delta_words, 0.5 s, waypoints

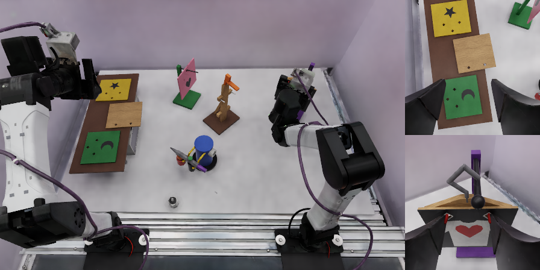R 324 637 613, 54 -5 84, 84 0 -54, 59. L -342 489 483, 8 58 81, 100 -1 -9, 64. Camera 827, -2 84 54, 100 3 0

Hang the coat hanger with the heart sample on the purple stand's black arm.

R right 9 down 6 near 7 tipaway 1 close 40 L right 0 tipaway 0 close 1
